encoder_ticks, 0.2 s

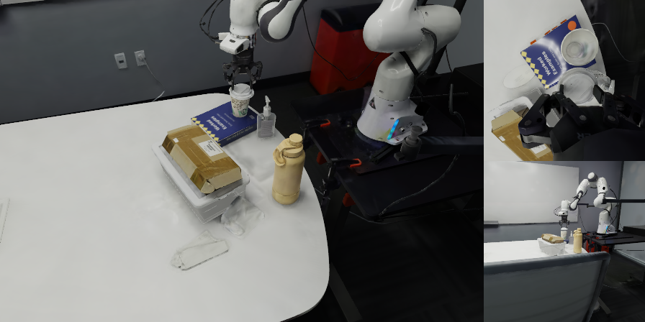R joints -97 27 51 -137 -42 150 -93, 374 -320 221, 2 -1 -100, -99 17 -2, 64. Camera 704 735 935, -21 -68 -70, -95 30 0
946,2350,2631,489,1569,3752,993,64

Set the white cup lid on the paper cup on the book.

938,2346,2638,483,1575,3735,970,24
